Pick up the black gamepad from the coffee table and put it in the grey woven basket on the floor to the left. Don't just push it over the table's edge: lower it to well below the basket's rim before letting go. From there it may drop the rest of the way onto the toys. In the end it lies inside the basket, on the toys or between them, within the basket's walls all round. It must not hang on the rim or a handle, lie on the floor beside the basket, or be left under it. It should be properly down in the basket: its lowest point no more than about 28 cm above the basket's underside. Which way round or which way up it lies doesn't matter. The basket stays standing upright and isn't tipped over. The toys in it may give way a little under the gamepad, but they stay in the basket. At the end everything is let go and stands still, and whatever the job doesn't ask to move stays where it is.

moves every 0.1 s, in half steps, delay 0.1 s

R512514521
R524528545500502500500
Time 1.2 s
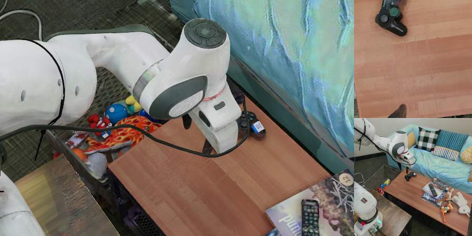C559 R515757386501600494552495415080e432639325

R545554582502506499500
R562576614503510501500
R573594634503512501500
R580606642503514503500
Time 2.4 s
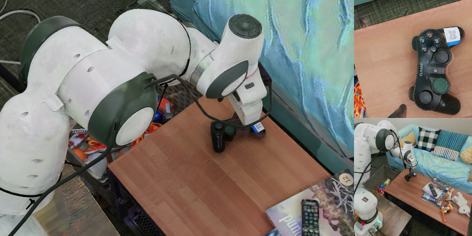C559 R537800429498600500540501408080e474661360

R528544526
R522516516
R516500509
R512494504
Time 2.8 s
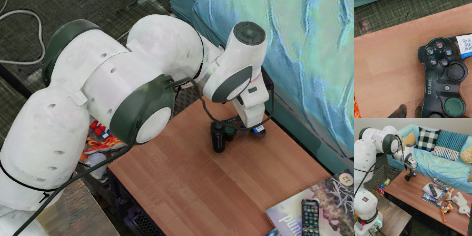C559 R539806432498600501539501408080e478668364

R510494503
R508496499
R506496500
R504498499
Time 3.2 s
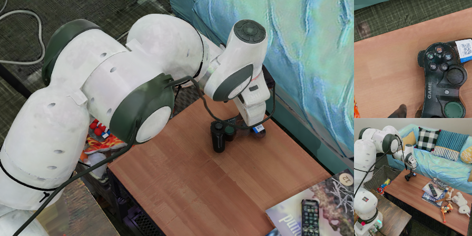C559 R540805433500600500539500408080e478668364

hold
hold
hold
hold
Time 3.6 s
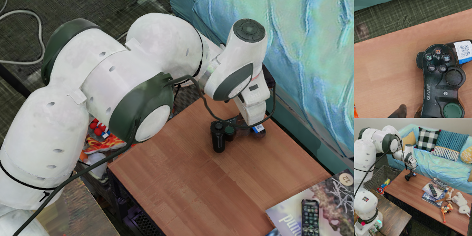C559 R540805433500600500538500408080e478669365

hold
R513524502500498500500
R527548505500496500500
R530582507
R528608507
R522608507
R515594507501494502500
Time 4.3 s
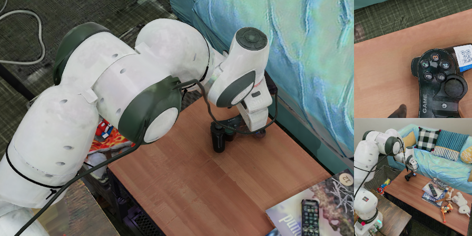C559 R543816432501600499538499408080e482675368

R513572508501494502500
R511552509503494501500
R511530507502494499460
R508518506502494499460
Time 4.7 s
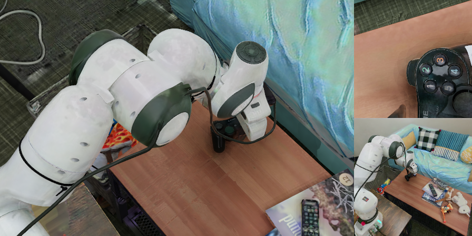C559 R544826433500600499538499408065e485681370

R508508504500494500460
R505506502501494502460
R505506502501496502460
R504506501501496502460
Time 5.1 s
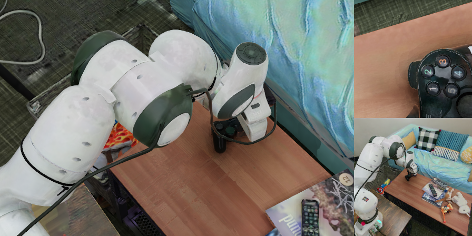C559 R544826433501600499539499408056e485682371

R503474501
R498440501
R487396505
R470356506
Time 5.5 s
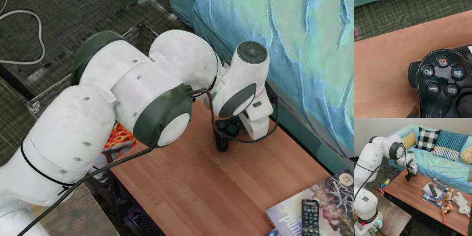C559 R546823435502600500540499409056e484680370

R456358507
R440378504
R440420493498502505490
R449456486498504507490
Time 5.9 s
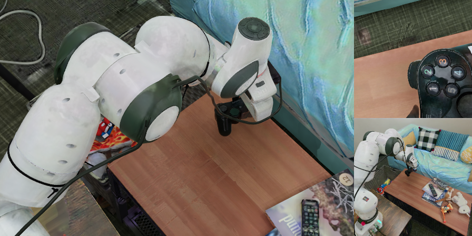C559 R544807439503600500543499410056e480673368

R459476480498506507490
R468484479498506507490
R473482482499506504490
R476480485499506504490
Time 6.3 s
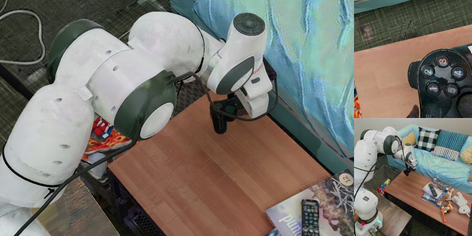C559 R542806438502600500543499410056e478670367

R479478488499506504490
R482480491
R488486496
R495494498
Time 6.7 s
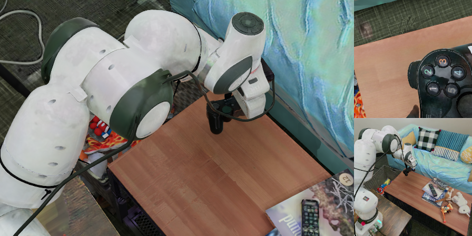C559 R539803436500600499541499409056e477668366

hold
R503506501
R505506502
R505506502
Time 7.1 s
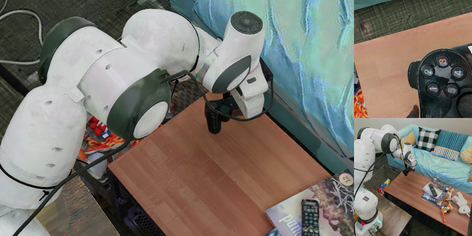C559 R539803436500600499540499409056e477667365

R504506505
R504506505
R504506505
R504506505
R504506505
R506504504
R506504504
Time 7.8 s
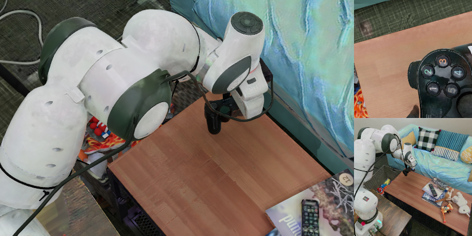C559 R538803436499600499540499409055e477668365

R506502504
R506500504
R505500502
hold
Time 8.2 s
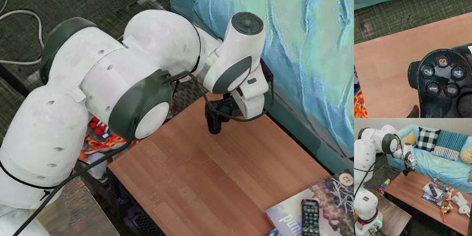C559 R539804436500600499540500409055e477668366

R474500515
R442500528
R392500554502492499490
R351500570503488497490
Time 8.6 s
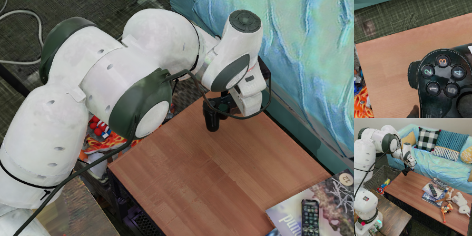C559 R531804442498600500543501410055e474668368

R324498579506484494490
R315492576508480493490
R316490567508478491490
R322490561508476491490
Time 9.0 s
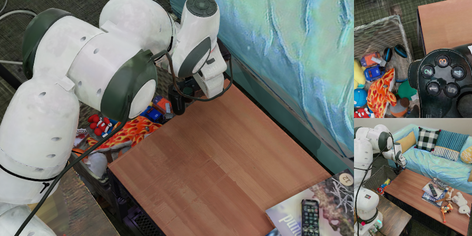C559 R507806456498600503551504414055e468667373

R330504558509476490490
R332518559509476490490
R342548558510476492490
R349576560510478492490
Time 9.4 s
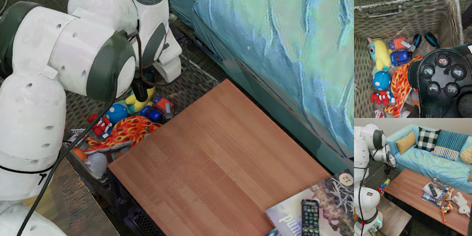C559 R476809469500600508564506423055e458670381

R371616555508480493490
R392644554508484493490
R426672549506490494490
R448688545506496494490
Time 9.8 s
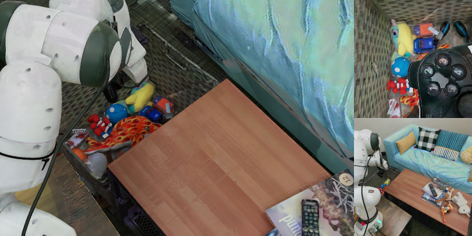C559 R459826474500600510570507429055e453680389

R474700536504498494490
R491706530504500494490
R503708527506500494490
R509708526506500494490
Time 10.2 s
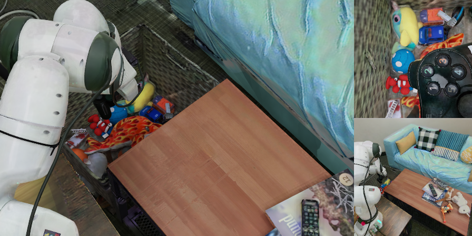C559 R454859476500600509570507429055e450706400

R509702526506500494490
R507698527506498494490
R505668528508498493490
R505642528508496493490
